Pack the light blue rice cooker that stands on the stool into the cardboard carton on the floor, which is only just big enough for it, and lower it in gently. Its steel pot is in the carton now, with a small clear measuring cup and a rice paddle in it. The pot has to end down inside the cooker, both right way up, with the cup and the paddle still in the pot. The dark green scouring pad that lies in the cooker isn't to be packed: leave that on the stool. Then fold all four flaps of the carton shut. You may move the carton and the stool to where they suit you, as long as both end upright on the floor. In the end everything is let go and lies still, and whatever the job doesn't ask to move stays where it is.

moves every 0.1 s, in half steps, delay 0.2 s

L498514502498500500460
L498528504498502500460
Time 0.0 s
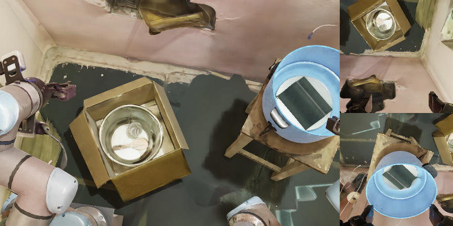C576 R613740302506589546401500514087 L425738325505587549401499511087

L497562510494504501460
L496594517492504503490
L492638523488506503460
L489672529484508504460
L488704534480510504460
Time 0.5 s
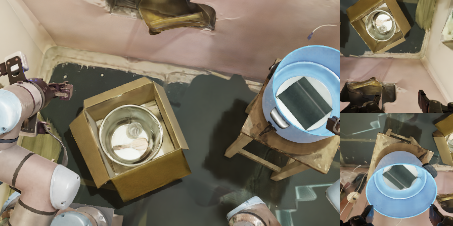C576 R613740302506589546401500514087 L425746327505588547401499513047

L486724536478510504460
L486736538478512504464
L484742536478512504478
L484744536478512504491
L484746536478512504493
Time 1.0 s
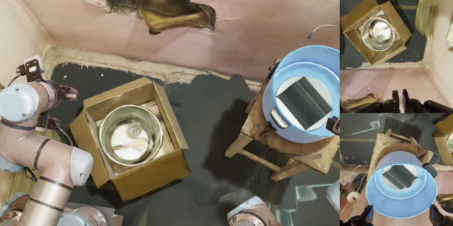C576 R613740302506589546401500514087 L423777333505593537402498518007

L484746536476512505500
L484748536476512505500
L484748536476512505500
L482748536477512507500
L482748534479512506500
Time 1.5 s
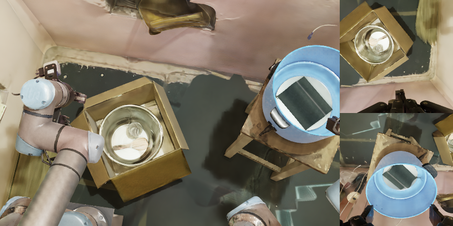C576 R613740302506589546401500514087 L421814339504596526403498524000

L482748534479512506500
L484748534478510504500
L484748534478510504500
L484748538478510504500
L484748536478512504500
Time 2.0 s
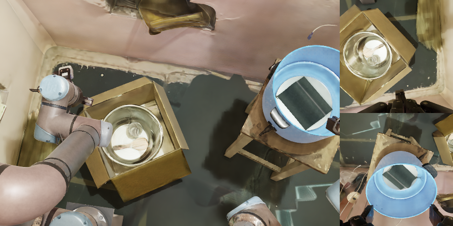C576 R613740302506589546401500514087 L418851345503599514405498530000

L486742534478510504500
L487738530480510504500
L489726523484508504500
L492714517488506503500
L493686511492504501500
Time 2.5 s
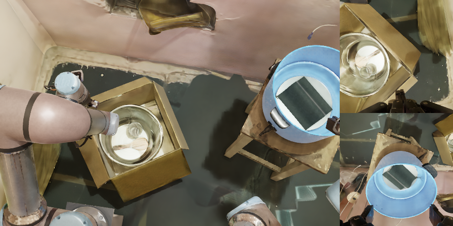C576 R613740302506589546401500514087 L416887350501600503407499536000

L495660507
L496622502
L498592500
L500560500
L500536500
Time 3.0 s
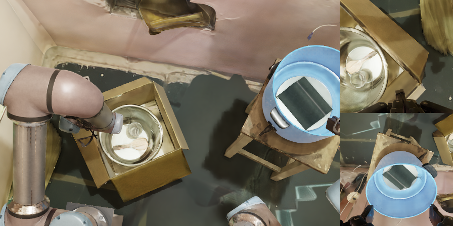C576 R613740302506589546401500514087 L416912352500600500407500537000

L500520500
L500510500
L500506500
hold
hold
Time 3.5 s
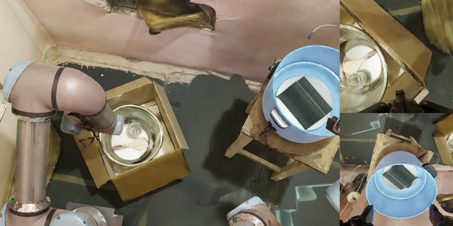C576 R613740302506589546401500514087 L416916352500600500407500537000

hold
hold
hold
R488506501498500500460 L496512498
R474510503496500498460 L492524497
R442522506494498497460 L489554495
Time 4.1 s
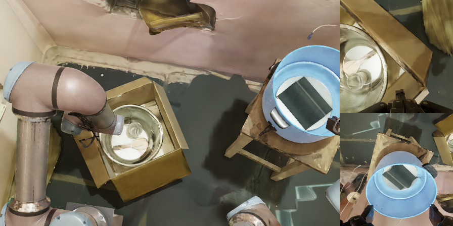C576 R613740302506589546401500514087 L415916352500600500407500537000

R415534509489498495490 L487580495
R375548512485496492460 L486592498
R343562515481496490472 L484596500
R315572519477496489482 L474578505
R297580521474496487482 L465558508
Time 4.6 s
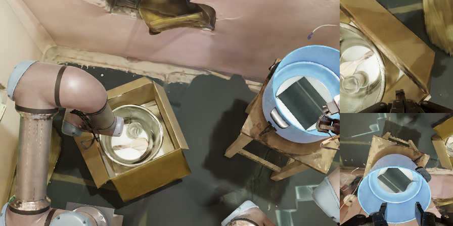C576 R600745303508591541401503513047 L414926351500600500407500537000

R291592521474496487495 L456538499500494500500
R291602521476496487500 L449522490500490500500
R301622522478496486500 L443512474500482500500
R313638521481496488500 L439506460500478500500
R329660519483496488500 L434502445500472502500
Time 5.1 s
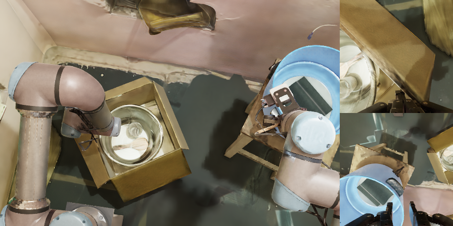C576 R570758307513595529401510510029 L408933351500600500406500535000

R343678519485496490500 L428502434500470502500
R357694518487496491500 L421500422500466502500
R365704519487496493500 L416500417500464500500
R371710518487496493500 L412500411498462500500
R373712518487498493500 L407500408498462500500
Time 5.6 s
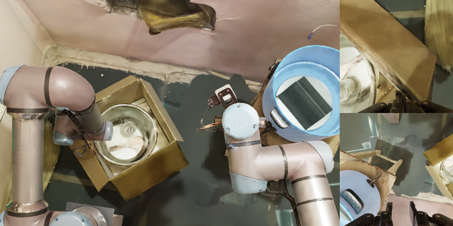C576 R546783310517596521401516507029 L397933343500600500402500520000

R375714518487498493500 L407500406498462500500
R375714516489498493500 L407500406500464500500
R375714516489498493500 L409500407500466500500
R377714516489498493500 L414500411500468500500
R375712518489498493500 L425498420500472500500
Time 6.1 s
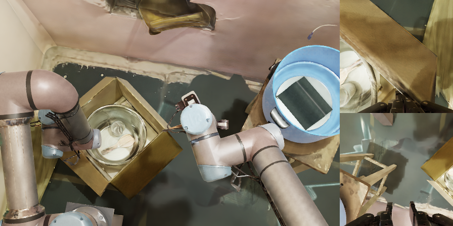C576 R527815314520597515402519504029 L384933329500600500400500501000

R373710518489498495500 L434494427500474500500
R373708518489498495500 L462478444500480500500
R371706518489498495500 L487462459500486500500
R371704518489498495500 L524434479502492502500
R369702517489498495500 L550410498505498506500
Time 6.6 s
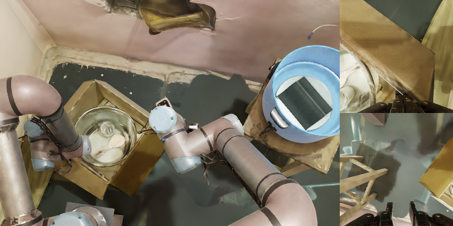C576 R508846317523597510403523502029 L374932318500600500401500488000

R369702517489498495500 L580410513515510512530
R369700517489498495500 L597418525526518519530
R373694516489498495500 L594442530531522523530
R377688516491498495500 L584462529533522523530
R383678513491498495500 L561478519524516515516
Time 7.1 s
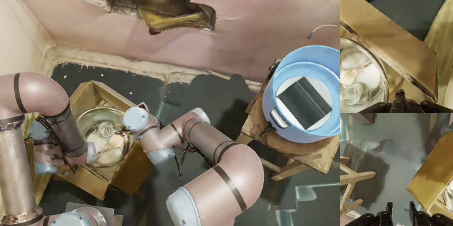C576 R489876320525597505403525500029 L384920319495600507401496491013

R386668511492498497500 L538488512515510510500
R394654510494498497500 L521494506509506505500
R400644509494498497500 L510496503
R414624507494498497500 L504498500
R424608506
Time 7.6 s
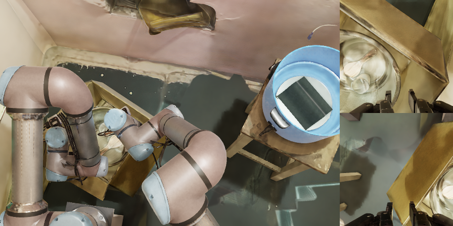C576 R471901322527596501404527498029 L391918322489598518401490497030

R442584504
R454566503
R470544501
R482528500
R490516499
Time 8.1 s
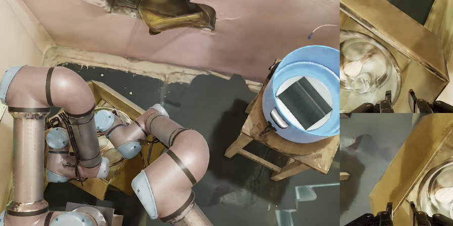C576 R462914323528596499404528496029 L391918322489598518401489497030

R496508498
R498504498
hold
hold
hold
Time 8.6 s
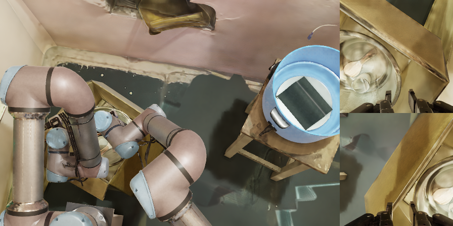C576 R460917323528596499404528496029 L391918322489598518401489497030

hold
R499498510 L497500506
R494498519502496500500 L493500513502498498500
R484502540504492500500 L484504522501494494500
R478508559506490499500 L475506531503490492500
R479530561506490499500 L473524531503490492500
R480550557506490499500 L475542529503490492500
R487576542504492500500 L482562522501494494500
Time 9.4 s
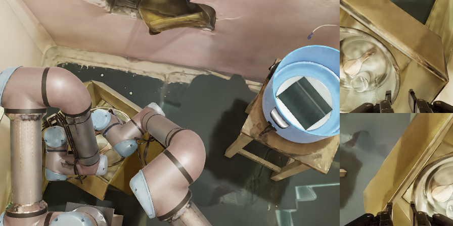C576 R458917328528596501404528494029 L389919324491598518400492494030

R491598527 L489582511
R496610517 L494588505
R499618510 L498588500
R501620506 L500584500
R500622504 L500580498
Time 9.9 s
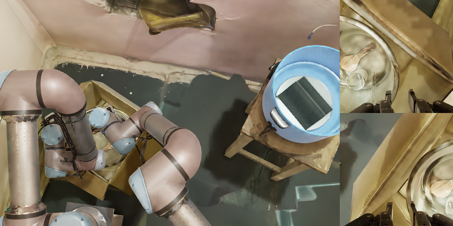C576 R456930332528596504405528491029 L387929327493598519400494492030

R500614502 L500576498
R502608502 L500574498
R502594502 L500570498
R502582502 L500566498
R500562502 L500554498
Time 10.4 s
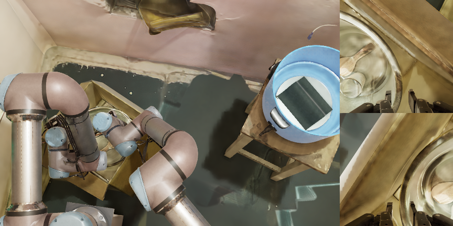C576 R456947332528596504405528491029 L387940327493598519400495492030

R500548502 L500544498
R500530504 L500530498
R500518502 L500518498
R502510502 L500510498
R502506502 L502506498
